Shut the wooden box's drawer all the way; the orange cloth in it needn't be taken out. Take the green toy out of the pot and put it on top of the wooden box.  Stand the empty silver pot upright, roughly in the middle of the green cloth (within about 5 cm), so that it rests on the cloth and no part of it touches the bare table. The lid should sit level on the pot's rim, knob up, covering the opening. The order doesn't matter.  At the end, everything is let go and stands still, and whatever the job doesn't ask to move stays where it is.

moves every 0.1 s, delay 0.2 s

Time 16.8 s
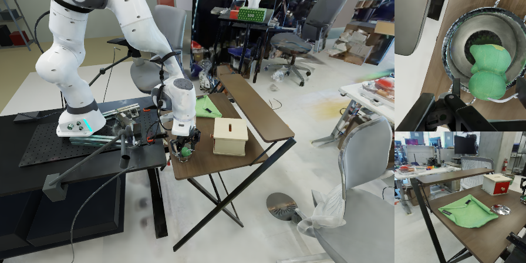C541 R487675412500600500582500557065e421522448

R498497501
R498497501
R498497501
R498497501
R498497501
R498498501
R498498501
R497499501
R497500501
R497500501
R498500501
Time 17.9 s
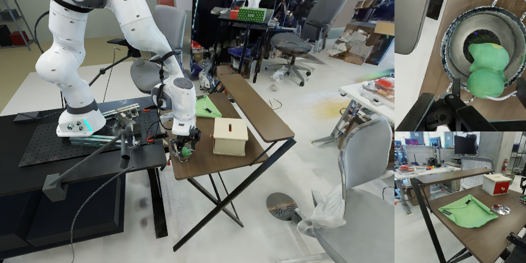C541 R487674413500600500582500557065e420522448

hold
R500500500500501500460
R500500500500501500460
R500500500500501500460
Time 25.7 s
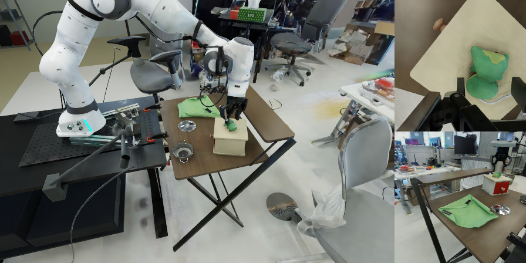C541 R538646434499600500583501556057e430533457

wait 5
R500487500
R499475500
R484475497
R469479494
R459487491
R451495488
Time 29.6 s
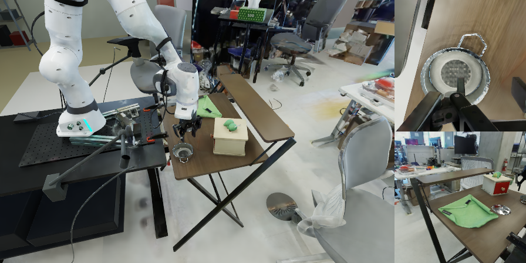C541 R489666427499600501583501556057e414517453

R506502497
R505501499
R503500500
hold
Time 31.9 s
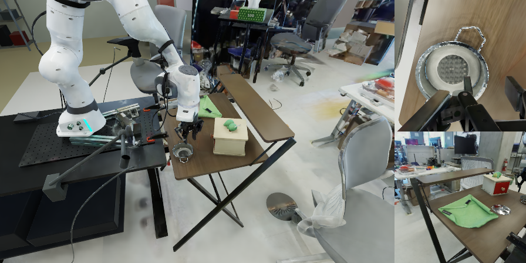C541 R490668426499600501583500556039e416519453

R509520495
R511515495
R511514495
R511514495
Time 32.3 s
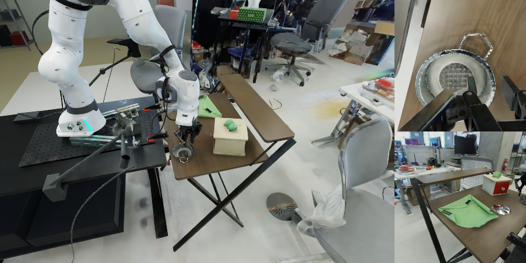C541 R489673426498600501583501556035e419521453

R510515496
R510515496
R510513496
R510510496
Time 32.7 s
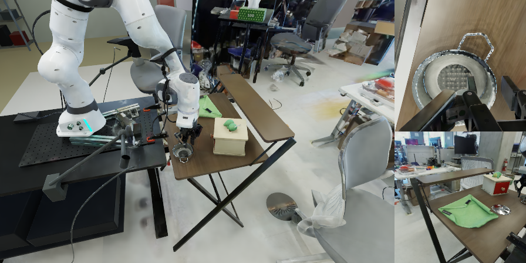C541 R489676426498600501583501556035e421523453

R510507496
R509506496
R509505496
R507505497
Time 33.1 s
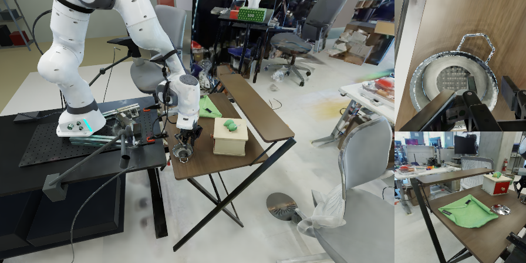C541 R490677426498600501583501556035e422524453

R505504498
R503503499
hold
hold
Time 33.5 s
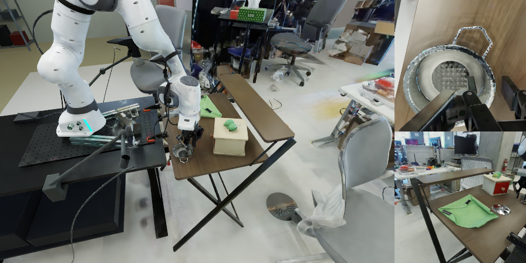C541 R491679425499600500582501557035e423525453

hold
hold
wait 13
R499498500500500500465
R499498500500500500465
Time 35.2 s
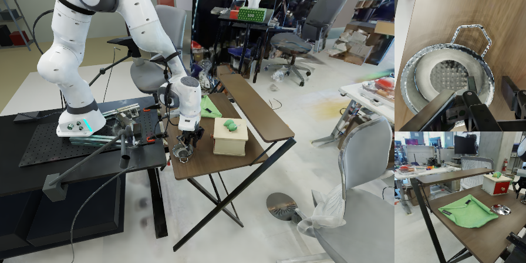C541 R492679425500600500582501557035e424525453

R499499500500500500469
R498499500500500500479
R498500500500500500488
R498500500
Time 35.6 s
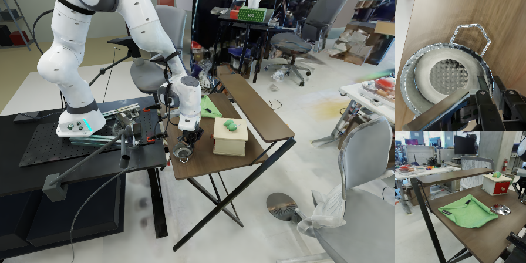C541 R492679425500600500582500557004e424525453

R498500500
R498501500
R498501500
R498501500
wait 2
R499487500
R500474500
R503461513
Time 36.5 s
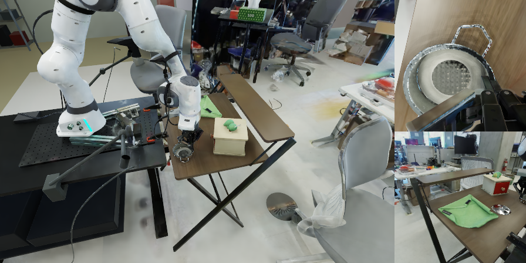C541 R492678425500600500582500557003e422524453

R504451528
R505461543
R504474551
R503488551
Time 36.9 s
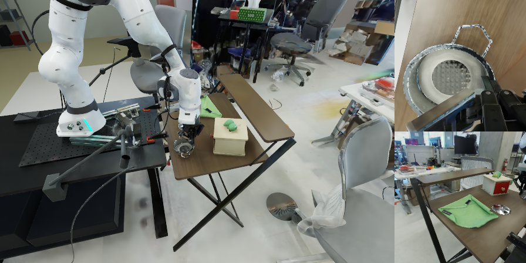C541 R493670428501600501582499557003e419521454

R500496534498502502497
R502499531498502503497
R505499532498502502497
R508499539498502502497
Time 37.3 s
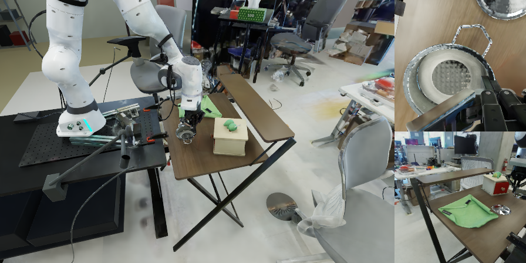C541 R494666444502600502582498558003e414517460

R507499531498501502497
R509500535498501502497
R511500537498501502497
R514500542498502502497
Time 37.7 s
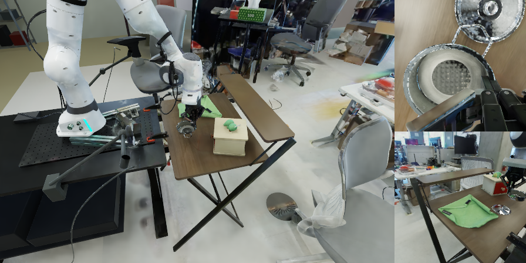C541 R495666455501600502582498558003e414517463

R513501533498502502497
R514503534497502502497
R514504536497501502497
R516505542497501502497
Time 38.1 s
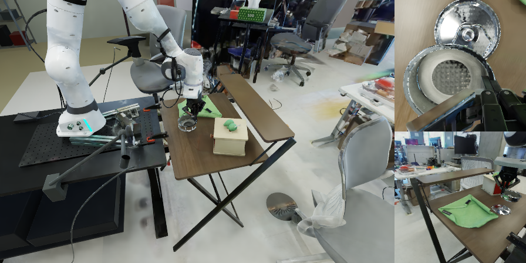C541 R496665465502600503582497558003e413518467

R514505533497501502497
R515505535497502502497
R515506537497502502497
R516505543497502502497
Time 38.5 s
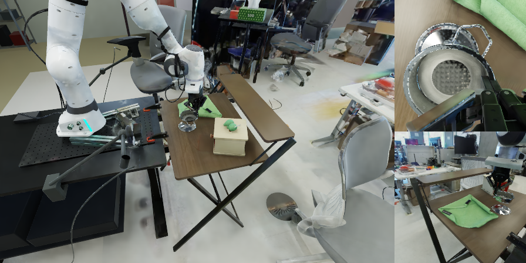C541 R498665476502600503582497558003e413519471

R515505534496501502497
R515506536496501502497
R515506538496501502497
R516506543496501502497
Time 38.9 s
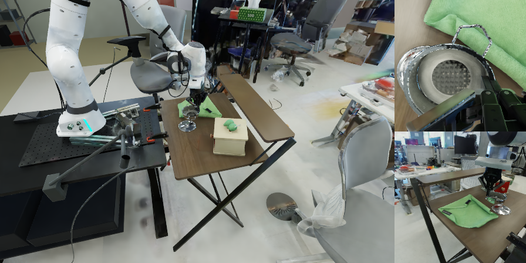C541 R500666487502600503582497557003e414521475

R514505534497501502497
R515506536497502502497
R515506538496502502497
R516506544496502501497
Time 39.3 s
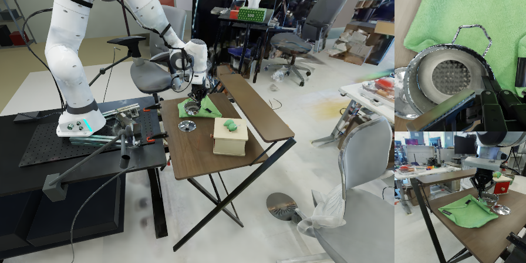C541 R501666498501600503582497558003e415523479

R514506536496501501497
R513510535496501501497
R513513532496501501497
R514514530496502501497
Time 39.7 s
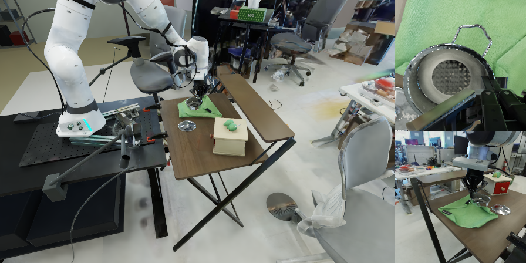C541 R503666511501600503582497558003e416526484

R513514529496502501497
R511511522496502502497
R510513516496501502497
R509514510496501501497
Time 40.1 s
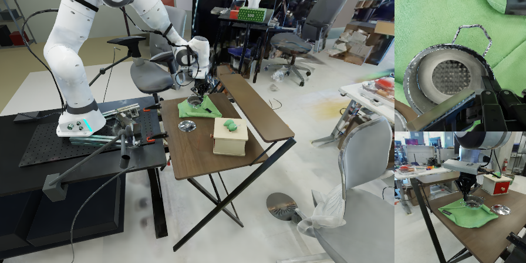C541 R505669517501600503582497557003e417529487

R508515508496501501497
R507516507497502501497
R507515507497502501497
R507515507497502500497
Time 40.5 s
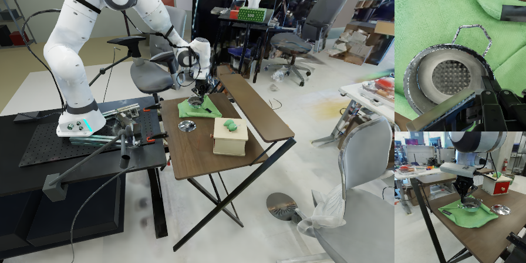C541 R505672519500600502582498558003e419532489

R508512506497502500497
R508511506
R508510506
R508508507
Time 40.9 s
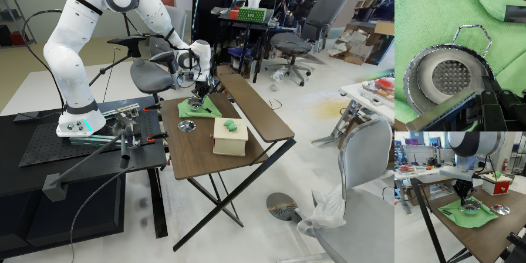C541 R505674520499600502582499558003e420534490

R508507507
R508506507
R508505506
R508505506
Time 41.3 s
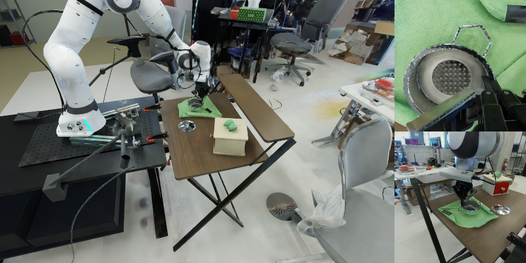C541 R505675520499600501582500558003e420535490

R507505505
R504504503
R502502501
hold
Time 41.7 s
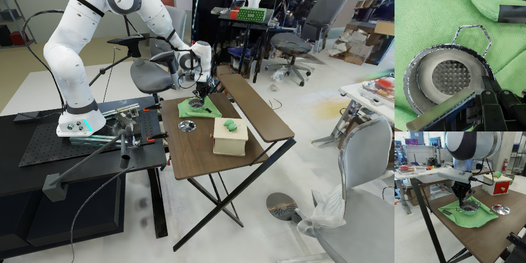C541 R507676521500600501583499556003e421536491

R499498498
R498497498
R498498497
R499498497
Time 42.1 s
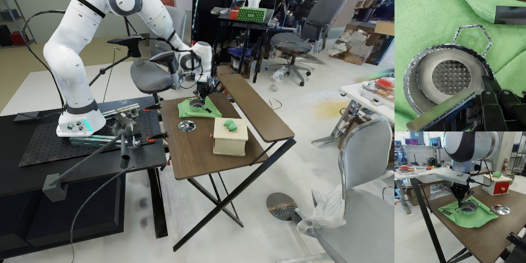C541 R508677522500600500583500556003e421537492

R499498498
R499498499
R498498500
R498498500
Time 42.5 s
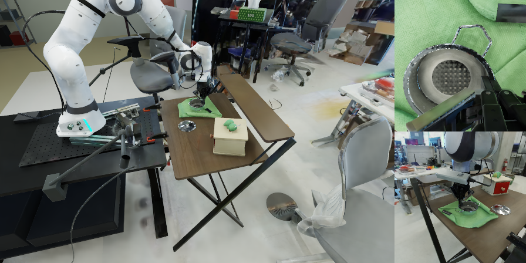C541 R508677521500600500583500556003e421537492

R499498500
R499498500
R499498500
R499498500
R499498500
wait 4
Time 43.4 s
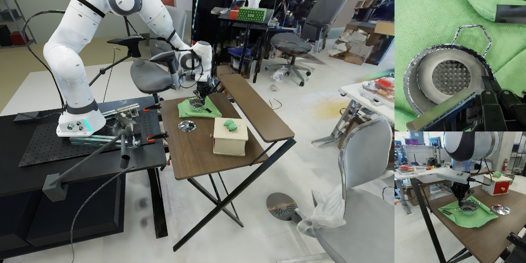C541 R508677521500600500583500556003e421537492

R498501499
R498501499500500500535
R498501499500500500535
R499500499500500500532
R499500499500499500522
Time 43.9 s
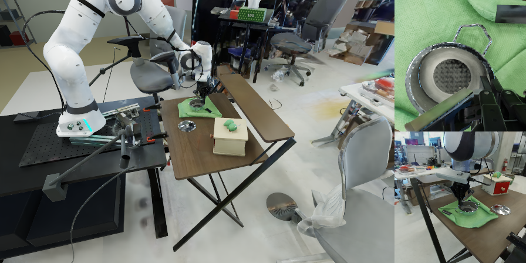C541 R508677521500600500583500556011e421537492

R499500500501499500513
hold
hold
hold
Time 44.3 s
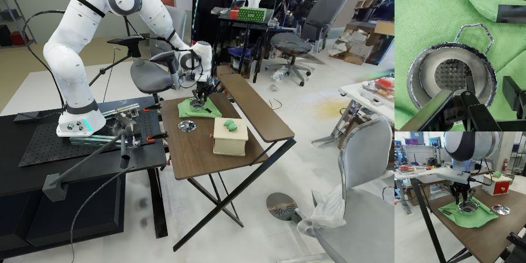C541 R507677521500600499583501556038e421537492

hold
hold
hold
hold
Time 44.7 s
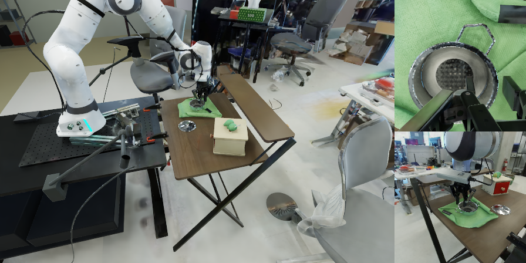C541 R507676521500600499582501557038e421537491

hold
R501489501
R501477501
R495466488
R488460473
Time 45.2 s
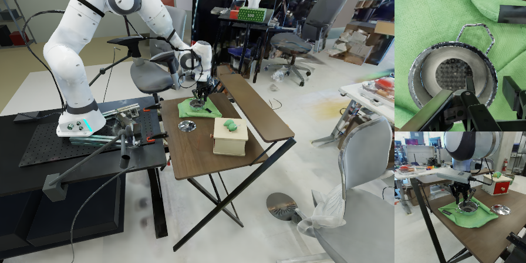C541 R507676521500600500582500557038e420536491

R480470459
R475483451
R474494452
R475501452
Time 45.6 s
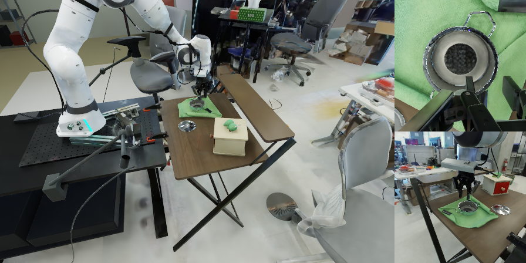C541 R506667515501600502582498557038e417529487

R477503454
R480503456
R481501456
R482500456
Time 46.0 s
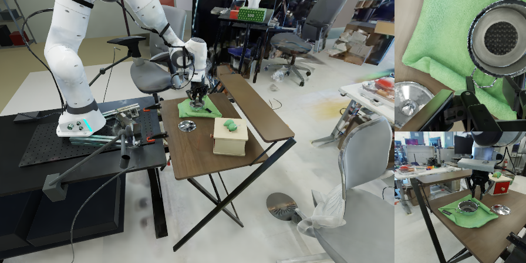C541 R498667501499600501582500557038e414523481

R483499457
R483499458
R485499462
R487499467
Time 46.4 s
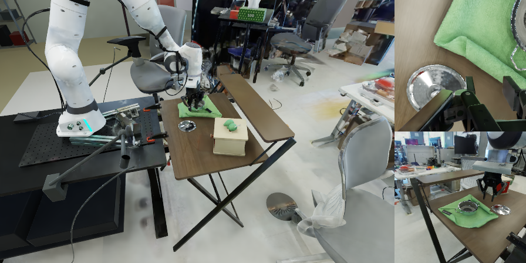C541 R492668488499600500582501557038e413520476

R490499473
R494498480
R497498484
R499498486
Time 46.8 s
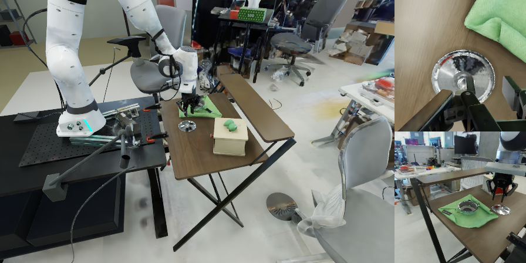C541 R487669478499600500582501557038e411518472

R500498487
R501499488
R501499488
R502499488
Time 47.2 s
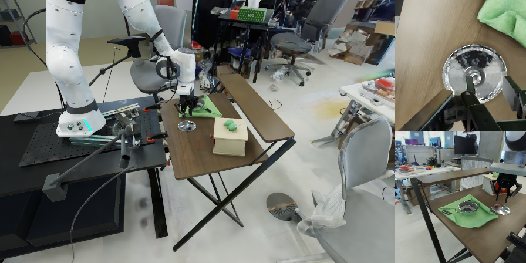C541 R485669475499600500582501558038e411517470

R502499488
R503498491
R504498494
R505497496
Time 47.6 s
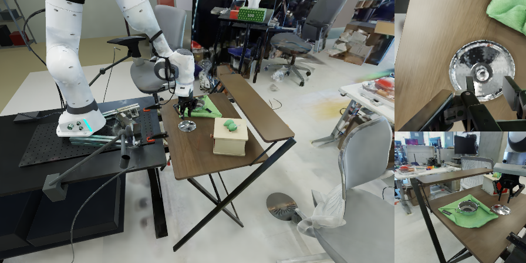C541 R484670472499600500582501558038e410516469

R505498497
R506498497
R505498497
R504499498
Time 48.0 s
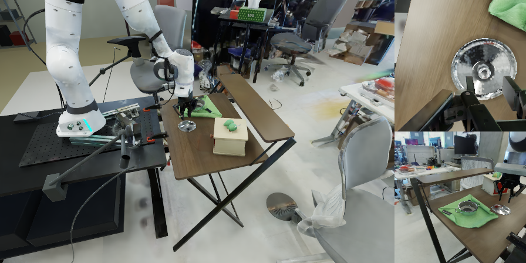C541 R484669471499600500582501558038e410516469

R503499500
R502500501
R502500501
R501500501
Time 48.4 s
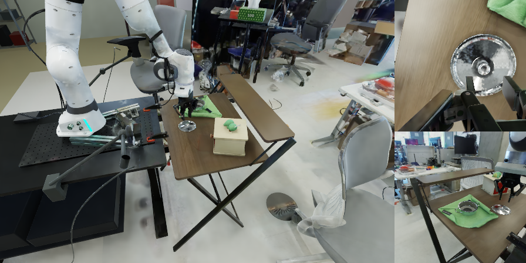C541 R485669471500600501582500557038e410516469

R501500501
R501500501
R501500501
R501501501
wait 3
R501510500
R501518501
R501524501
R502527502
R503526502
R504523501
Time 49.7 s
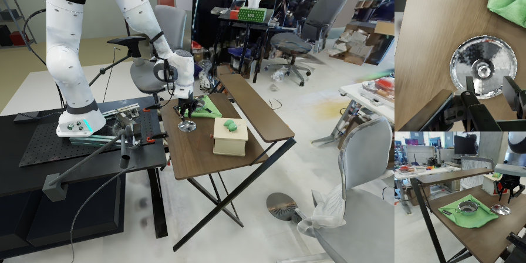C541 R485671471500600501582500557038e412517470

R504517500
R504515499
R503514500
R503515500
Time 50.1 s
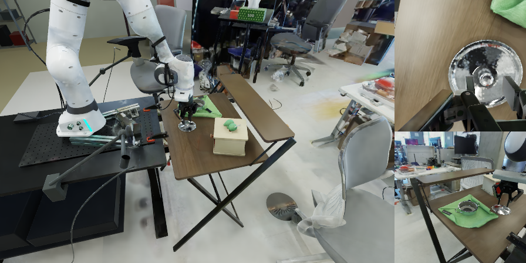C541 R485676471500600500582500557038e415520472

R503516500
R503514500
R502511500
R502508501
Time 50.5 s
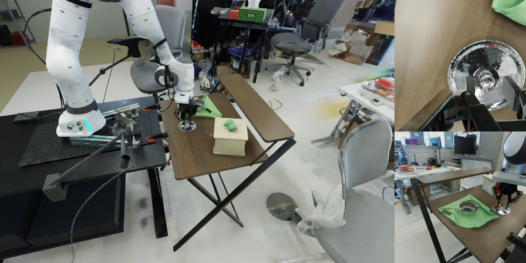C541 R485678471500600500582500557038e416522472

R502507501
R502506501
R502506501
R502506500
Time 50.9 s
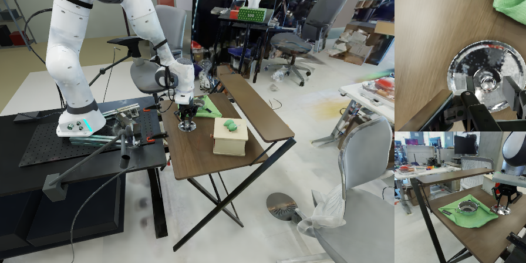C541 R485679471500600500582500557038e417522472

R501504500
R501503500
hold
hold
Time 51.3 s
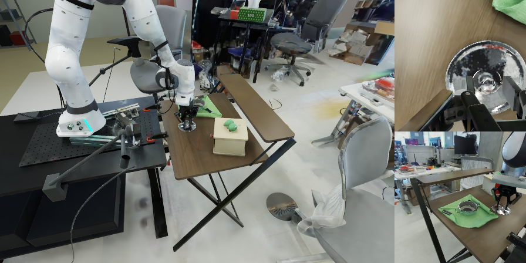C541 R485681471500600500582500557038e419523471

hold
hold
hold
R499499500499501500462
R499499500499501500462
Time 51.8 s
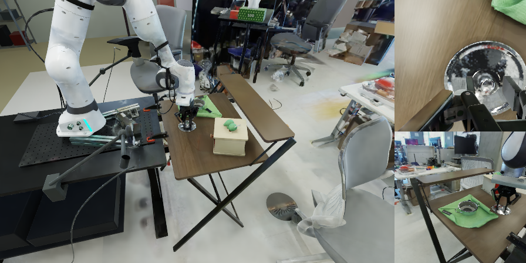C541 R486681471500600500582500557038e419524471

R499499500499501500466
R499499500499501500476
R499499500499501500484
R499499500499501500484
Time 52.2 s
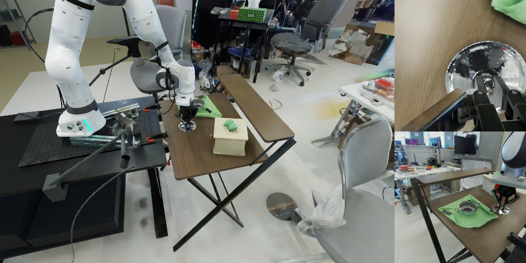C541 R486681471500600500582500557017e419524471

R499499500500501500484
hold
hold
hold
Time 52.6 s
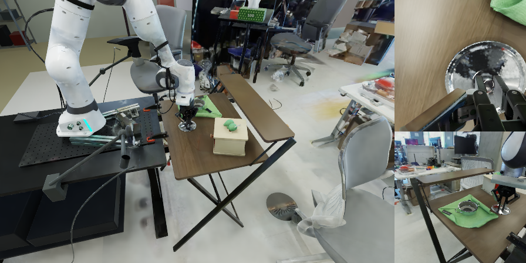C541 R486681471500600500582500557017e419523472

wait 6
R499487499
R499474499
R501455507
R500440516
R502446531
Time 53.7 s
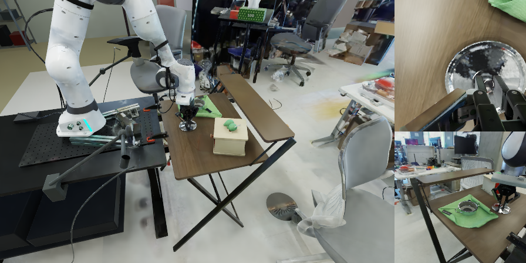C541 R487679471501600500583499556017e417522472

R502460541
R503476543
R506490543498499502490
R511497542498499502490
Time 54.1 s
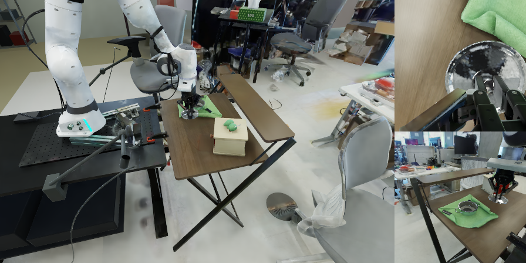C541 R489664482502600502583497556017e409516472

R515501542497499502490
R518505543497499502490
R520507544497499502490
R520509544497498502490
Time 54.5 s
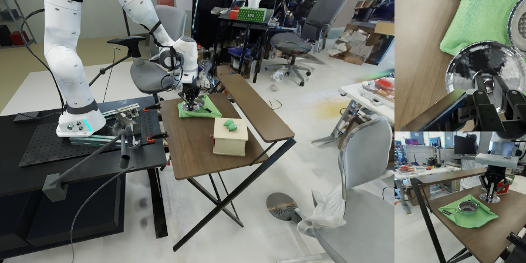C541 R490662493502600502583497555017e407516475

R520511542497498502490
R518512538497499502490
R516513533497499501490
R514512527
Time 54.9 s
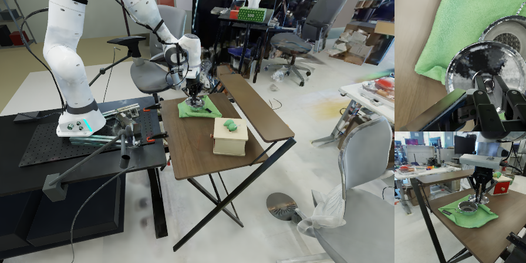C541 R494663506501600502583498556017e409520481

R512510520
R509512513
R507513509
R506514506
